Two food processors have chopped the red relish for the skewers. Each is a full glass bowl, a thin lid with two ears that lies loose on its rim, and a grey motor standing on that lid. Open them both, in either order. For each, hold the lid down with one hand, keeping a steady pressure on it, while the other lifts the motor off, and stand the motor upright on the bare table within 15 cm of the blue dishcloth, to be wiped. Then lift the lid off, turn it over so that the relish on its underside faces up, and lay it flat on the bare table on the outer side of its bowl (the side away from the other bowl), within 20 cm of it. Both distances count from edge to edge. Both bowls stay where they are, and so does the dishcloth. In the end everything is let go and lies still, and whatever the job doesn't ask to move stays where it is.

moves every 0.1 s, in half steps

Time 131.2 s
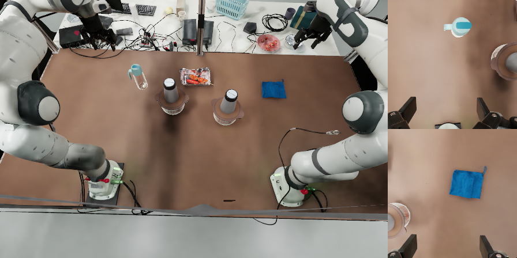C565 R638669437496600499599504511087e641614319 L396669432501600492599498488088e379612320

R473506497502494501500 L509510501499502497492
R448510493503490502500 L521522501499504494492
R424516492505486503500 L543544503497508486476
R411516486507482504500 L564564507497512479482
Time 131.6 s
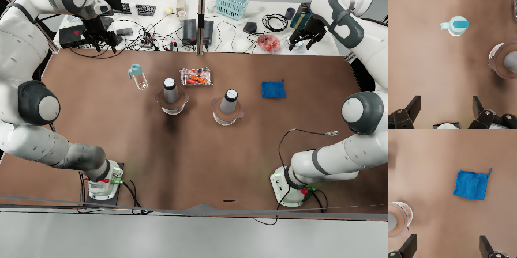C565 R631671437495600500599505515087e640614318 L398672432504599491599495487072e379612320

R385520479510478506500 L589588509497518472464
R365522474514472509500 L605606510495520466475
R344528470515468510500 L615620509495522463469
R333530465515466510500 L617628510495522463475
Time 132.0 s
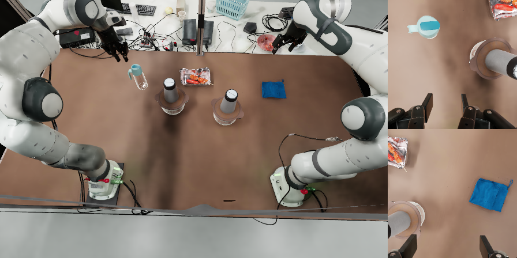C565 R609675436492600504596507529087e637614315 L413688433519597486595478478040e380613325

R331532464515464510500 L615632509495522463474
R333534465515464510500 L612632510495522463485
R334534466515462510500 L611632509495522463477
R335534469515462510500 L610634510496522465483
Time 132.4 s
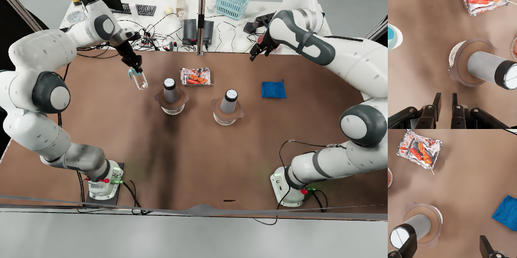C565 R582680431486599509588508546087e633613313 L429709433535591479586460469016e382616334

R336532472514464509500 L606632513496520465480
R334534475512464510500 L603630513495520466487
R330536480512462510500 L591614513498516470495
R328538483512462510500 L580598515497514475500
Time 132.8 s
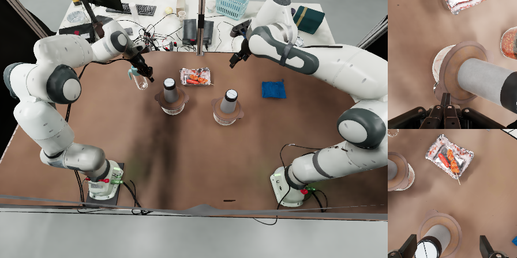C565 R559685427482598512579508560087e630614314 L442727433545585473577447464000e384621345

R326540487512462510500 L563568516498510480500
R327538489512462510500 L550544518501508484500
R326534494514462509500 L535518520502506489500
R323532499514462509500 L524502518503504492500
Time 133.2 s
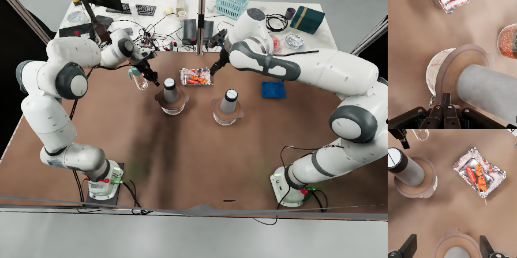C565 R532691422474596514567508574087e626616320 L449737433550581469571441461000e385626352

R320530500514462509500 L518494516503502495500
R316530502514462509500 L516492512
R320530504514462509500 L514492509
R324530505514464509500 L514494509
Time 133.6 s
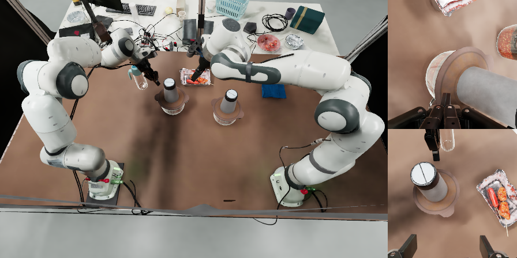C565 R504697417467593514550504587087e617623331 L450737435551580469570441460000e386626353

R352524510512470508500 L510496506
R374518512510474506500 L507500504
R393512515510478506500 L503502502
R400508515508480505500
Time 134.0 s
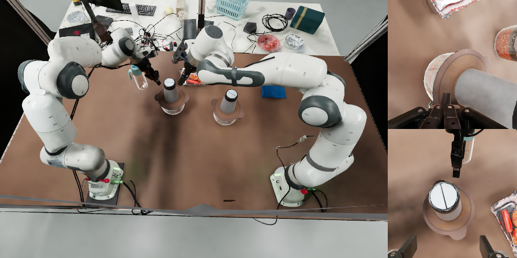C565 R486702416463592514539502592087e609630338 L451736435552580469569440460000e386627353

R428502516507484504500
R452498517505490503500
R473496516503494502500
R486492515
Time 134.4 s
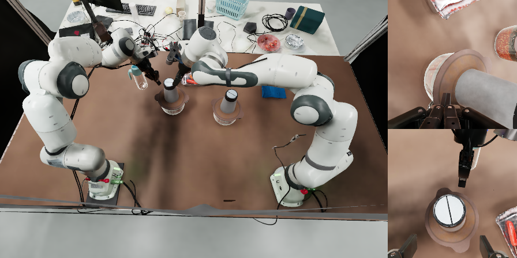C565 R480703416461591513535501594087e605634341 L451737435552580469569440460000e386627354

R490492512
R491492511
R493494507
R495498504
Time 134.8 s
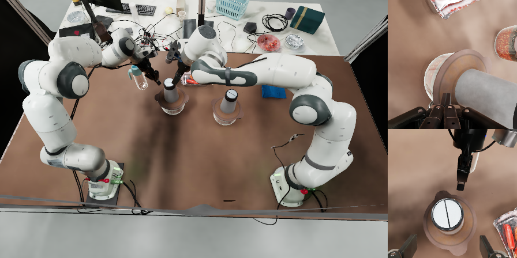C565 R479702418460591514534500594087e604635341 L451737435552580469569440460000e386627354

hold
hold
R504502498
R504500498
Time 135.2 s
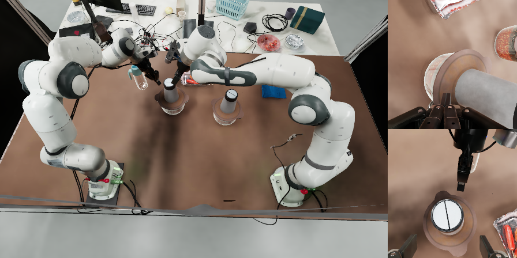C565 R478702418460591514534500594087e604635342 L451737435552580469569440460000e386627354

R504500498
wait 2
R494512498 L509510494
R484524499 L516522486
R468544501 L527540477
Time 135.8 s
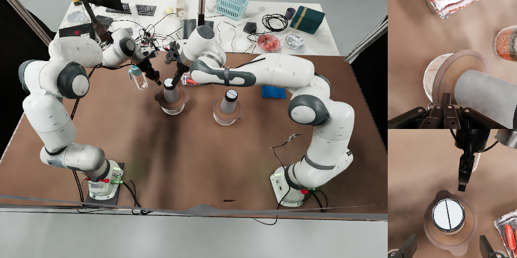C565 R478703418461591514533500594087e603636342 L451737435552580470569440460000e386627354

R456560505500500500500 L534554469
R454566513 L534562465
R454568520 L529562466
R456564524501504506500 L515552472
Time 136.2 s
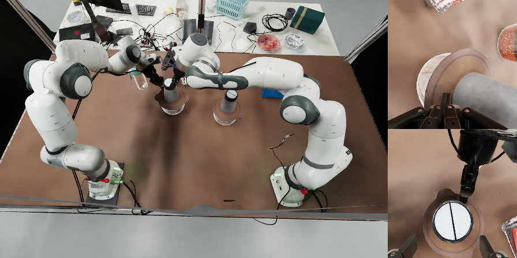C565 R474712417463592512531500595087e599641344 L457744431552580469569440460000e388628355

R456560524503504507500 L502540478
R459552524503506507500 L495532482
R463544521503506507500 L491526485
R471524520503506507500 L492520486
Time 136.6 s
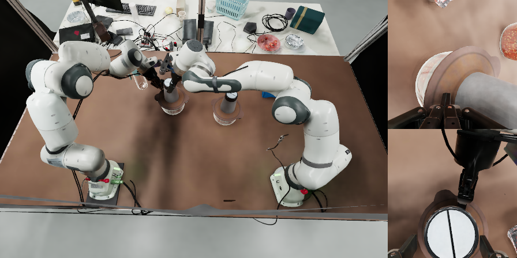C565 R469722418463592511530501595087e595647347 L458749429552580469569440460000e389629356

R478510517503506507500 L491520487
R483498515503506507500 L491520487
R487494513503506507500 L491520487
R488494511504506505460 L491520487
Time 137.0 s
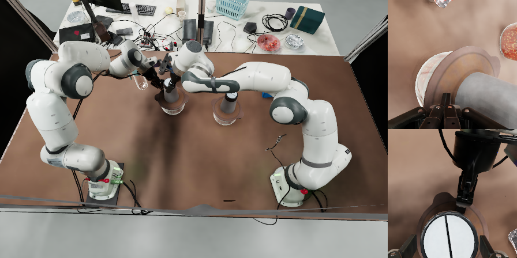C565 R468723419462592512531501595086e594649348 L458749429552580469569439460000e389629356

R490498508502506504460 L491520487
R495502504502504504460 L491520487
R496502502502502501460 L491520487
R500504500500500500460 L491520487
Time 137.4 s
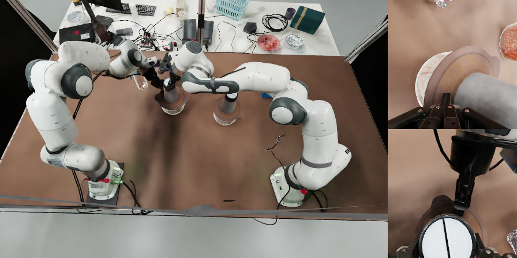C565 R467722420461591513533500595072e593649348 L458749429553579470569439460000e389629355

R500504500500500500460 L491520487
R500504500500500500460 L491520487
L491520487
L491520487
L491520487
L491520487
L491520487
L491520487
L491520487
L491520487
L491520487
L491520487
L491520487
L491520487
L491520487
L491520487
L491520487
L491520487
L491520487
R496488502 L491520487
R491474506 L491520487
R490456508 L491520487
R489438510 L491520487
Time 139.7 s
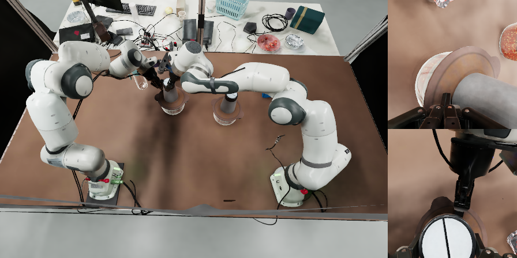C565 R466722420460591514533500594072e593650348 L458749429553579470569439460000e389629355

R493406507 L491520487
R494376506 L491520487
R529364525502506501490 L491520487
R563362547501514503490 L491520487
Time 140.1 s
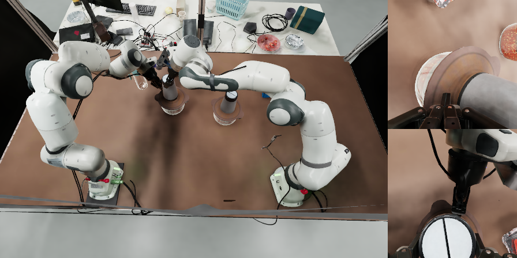C565 R466716422461591514533500594072e592651347 L458749429553579470569439460000e389629355

R611394571501524503490 L491520487
R649424583497530501490 L491520487
R672450583496532500490 L491520487
R677462579497532501490 L491520487
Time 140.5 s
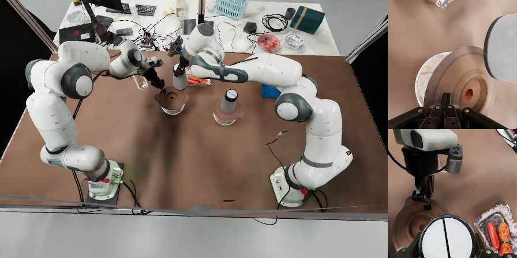C565 R484711439464591520547499588072e600645349 L458749429553579470569439460000e389629355

R673466572499534502490 L493504489
R669464567498534503490 L494488491
R665462562498534503490 L503460492
R663460563500534504490 L513432494501498503500
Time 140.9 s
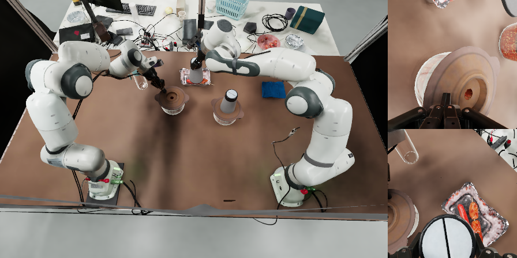C565 R509715455469591526562499578072e610640351 L458748429553579470569439460000e389628355

R663460563500534504490 L549432486501492503500
R662462562500534504490 L583444477500486504500
R662462558500534504490 L610464468498482506500
R661462557501534506490 L623482467498480506500
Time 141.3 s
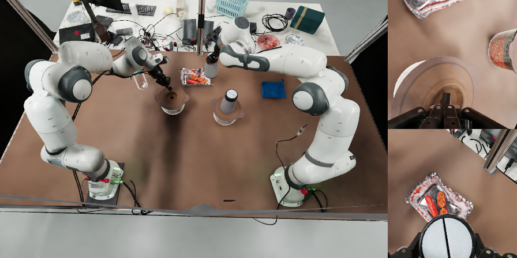C565 R534718469475592531575498566072e617637352 L471741427554580474571440463000e391626351

R661464552501536506490 L624492465498478506500
R663464549501536506490 L619494469498478506500
R664466545501534506490 L618496475498476506500
R664466540500534507490 L618498478498476506500
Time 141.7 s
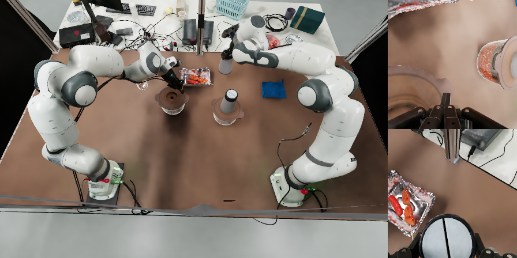C565 R559722481481592535585498552072e623636353 L490740422553582480576443469000e397626349

R665466538500534507490 L608510483500478504500
R664468536501534506490 L599520489498480503500
R663468537503534507490 L566532501498486503500
R661468538503534507490 L539542510497490501500
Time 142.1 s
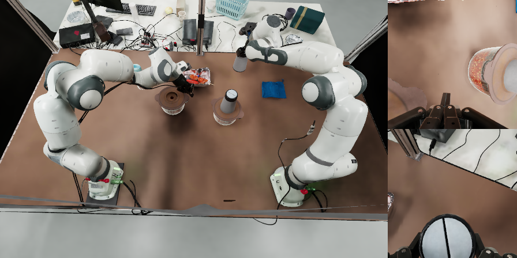C565 R586726489488592538593497536072e629636355 L503743418553583484579445475000e403628349

R660470540502534508490 L515544517497494501500
R657474543502534508490 L504542517497494501500
R656478549503534507490 L498528515
R652482556505534508490 L490514512
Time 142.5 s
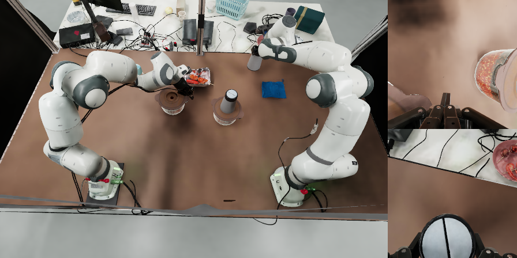C565 R613730495495592539598497519072e635638357 L503750418552584485581445477000e405631352

R628498555505530508490 L483504513
R607512556505526508490 L478498512
R560532543505518508490 L474498507
R525546535504510509490 L470498502
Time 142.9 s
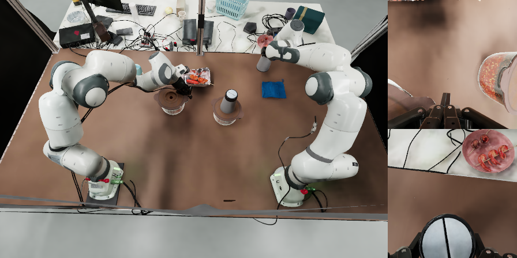C565 R631739500500592540600496508072e638643361 L500751420553584485581445478000e404631353

R500538526504506509490 L468498499
R491524522505504508490 L467496496
R492500521506502509490 L475492494
R493484519506502509490 L481488493
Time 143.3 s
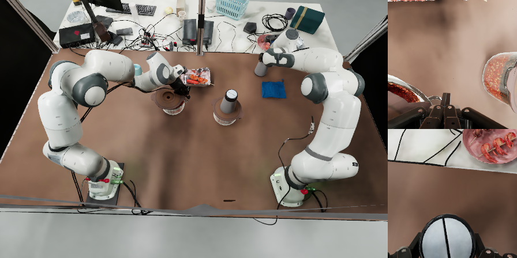C565 R631751501500592540600497507072e638648365 L497753421553583485581445478000e403631353

R495476511505502508490 L488486492
R496486502503502507490 L491486492
R496496495503502507490 L491486492
R496504488501502506490 L491486492
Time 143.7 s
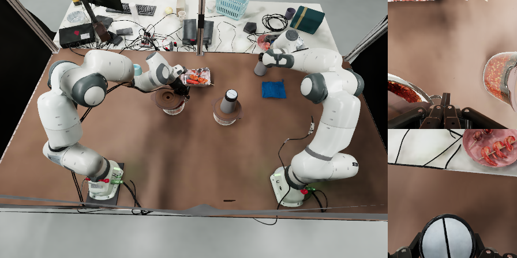C565 R630751502500591542600497507072e638649365 L496753421553584485580445478000e402631353

R497504486500502507490 L493486493
R498504485498502506490 L495488492
R499504483497502505516 L497492493
R497504482496502507516 L500496496
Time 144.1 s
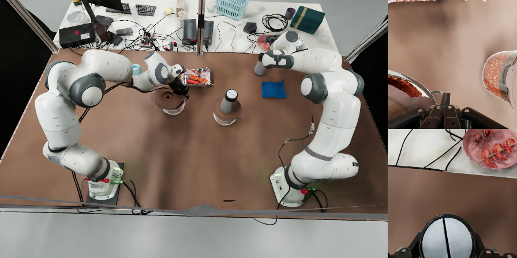C565 R630751502499590544600497507074e638649365 L495751420553584486580445478000e402630352

R498502480494502506516
R499500483496502507510
R498492489497502505500
R498488492
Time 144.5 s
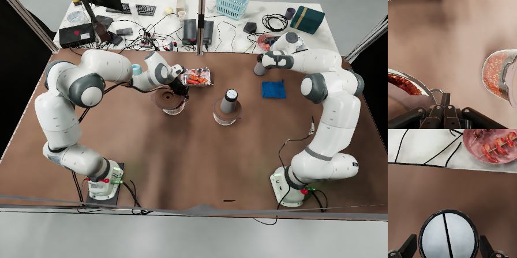C565 R630753501498591542600499506087e638649365 L495751420553583485580445478000e401629352

R500486493
R500488493
R503492492 L502502504
R501496491 L502500504
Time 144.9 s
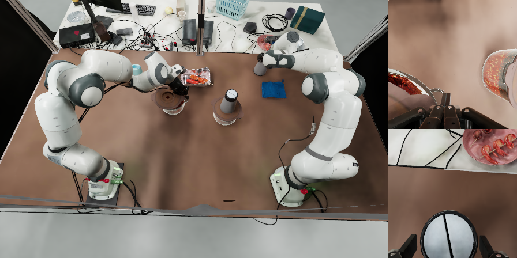C565 R630751501497590543600500505087e639648365 L495751420553583485580445478000e401629352

R501500491 L502500504
R500502493 L503502502
L503502502
L503502502
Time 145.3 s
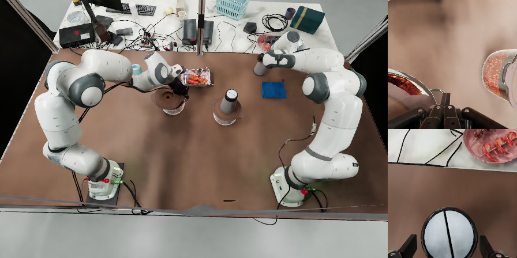C565 R630751500497591542600500506087e639647365 L495751420553583485580445478000e401629352

L503502502
hold
L502504501
L502504501
L502504501
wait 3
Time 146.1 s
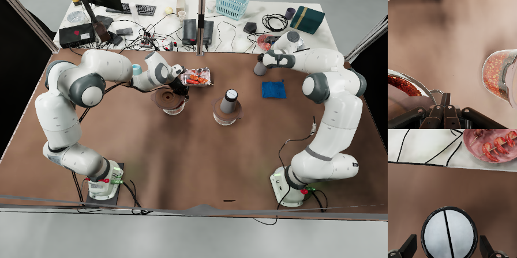C565 R630751500497591542600500506087e639647364 L495751420553583485580445478000e402630352

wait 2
R500486496 L504484500
R502470489 L507470500
R503440473 L518438497498502499500
R503416457 L526412493
R495390430498498499500 L565410480495508492500
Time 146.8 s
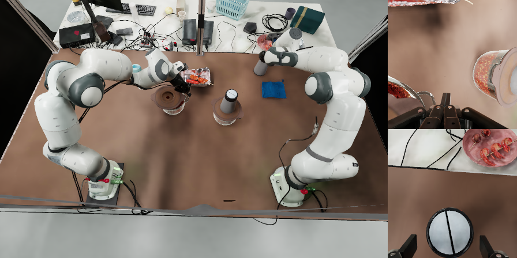C565 R630745499498591542600500506087e639644362 L499746421555582484578442477000e401629351

R482374408496494500500 L597422467494514484500
R453384380491488499500 L625452456491520477500
R427402361488482497500 L642478455487522473500
R410424351485476498500 L633500466487522473500
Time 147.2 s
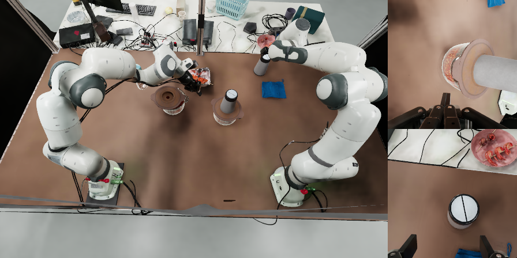C565 R623726484495592538599500512087e638629347 L517734413562574474568432472000e404631352

R402440348484474495500 L621512477487520475500
R401446350484474495500 L594512491490514479500
R403448353484474495500 L573508497492510483500
R404448356484474495500 L547502501495506490500
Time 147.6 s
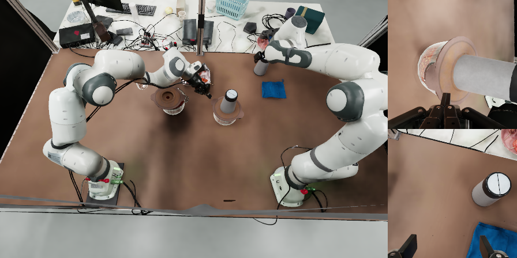C565 R606717463492595529596500526087e636620333 L531736410567565465558424470000e408639359

R405448359485474493500 L527500503499504494500
R405450362487474494500 L513498501
R404454363488472492500 L507498500
R406458365488472492500 L504498498
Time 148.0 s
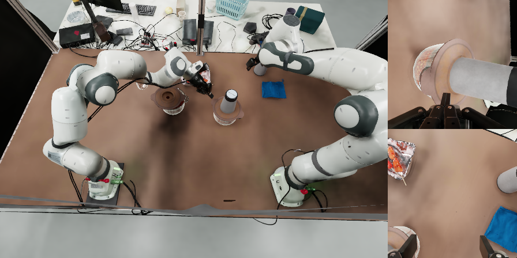C565 R591710445491598520592500539087e634615321 L533735411568564465556423470000e409641360

R405460366488474492500 L504500498
R404462368488474492500
R404464371489474491500
R406468376489474491500
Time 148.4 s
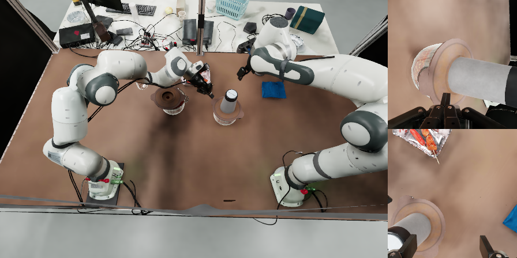C565 R573704421494599510584500554087e632613310 L533735410568564464556423470000e410641360

R406470379489474491500
R418474398490478494500
R429476415492482495500
R448480443495488497500
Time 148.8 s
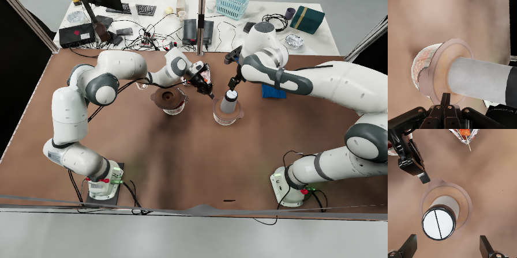C565 R560701402497600503576500565087e631612304 L533735410568564464556423470000e410642360

R461482464497492498500
R477486488
R486488503
R491488511
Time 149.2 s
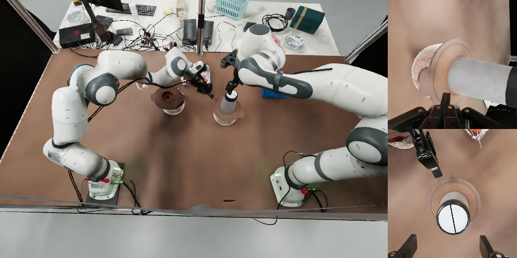C565 R557700398498600502574500568087e631612303 L533735411568564464556423470000e410642360

R493488515
R494490513
R495496511
R496500510
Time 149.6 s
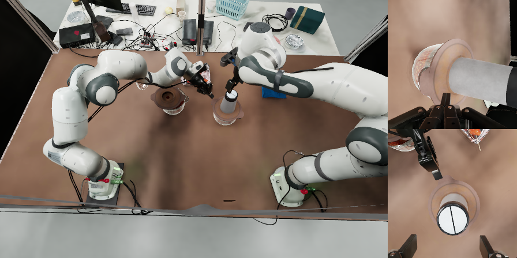C565 R556698399497600502574500568087e631612303 L533735411568564464556423470000e410642360

R497504508
R497504505
R499504502
hold
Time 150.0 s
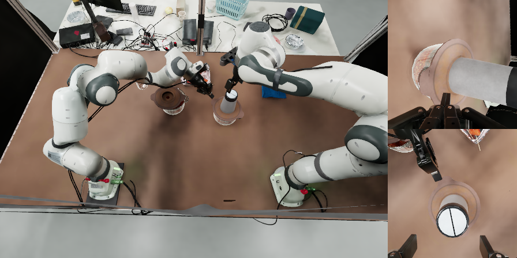C565 R556699399497600502574501567087e630612304 L533735411568564464556423470000e410642360

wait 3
R502514501 L508510495
R503530502 L518520495
R504554505503502499500 L531534492
R505576508 L543546492
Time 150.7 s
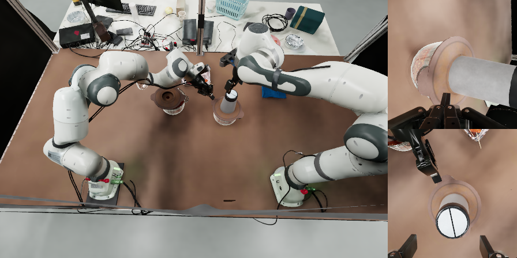C565 R556701399497600501575502566087e630612305 L534737409567564463557423470000e411642361

R501586510 L553554495
R501588510 L557558500
R500584507 L547556504
R498580506507500500500 L536550506
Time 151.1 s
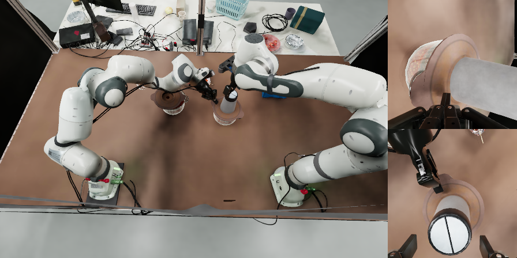C565 R556712400498600500575502566087e629613309 L540744406567564462557423470000e415648362

R500570504507500500500 L521542511
R498560503506498502500 L510532514
R498540503506498502500 L504528512
R500524504506498502500 L502524511
